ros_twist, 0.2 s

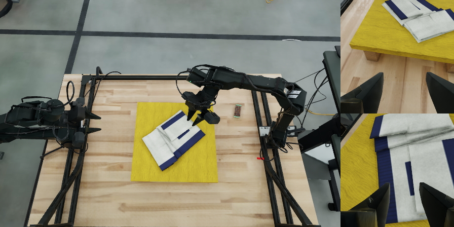R 41 -72 195, -54 44 -72, 80 54 -27, 31. L 19 306 225, 11 -81 -58, -99 -15 2, 44. Camera -306 15 1041, 41 0 -91, 0 -100 0

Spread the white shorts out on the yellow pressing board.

right_twist: {linear: {x: -0.038, y: -0.035, z: -0.017}, angular: {x: -0.02, y: -0.22, z: 0.07}}
right_gripper: {position: 0.032}
left_twist: {linear: {x: 0.006, y: 0.019, z: 0.007}, angular: {x: 0.20, y: 0.00, z: 0.03}}
left_gripper: {position: 0.044}
